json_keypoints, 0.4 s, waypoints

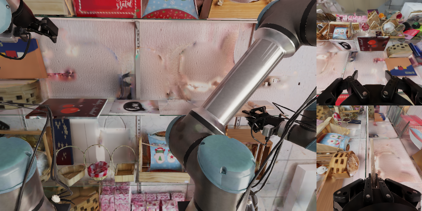R 525 -534 24, 85 52 1, 0 -2 100, 14. L 373 291 361, 83 1 -55, 0 100 2, 88. Camera -342 -67 418, 93 -5 -38, -4 -100 2
{"right": {"points": [422.6, -596.4, 22.8, 525.1, -533.8, 6.4, 525.1, -534.3, 40.8]}, "left": {"points": [272.9, 289.8, 427.5, 372.7, 344.7, 361.8, 372.8, 237.1, 360.2]}}

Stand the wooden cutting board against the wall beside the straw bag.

{"right": {"points": [419.4, -596.4, 34.7, 522.1, -534.2, 24.9, 522.1, -534.3, 45.0]}}
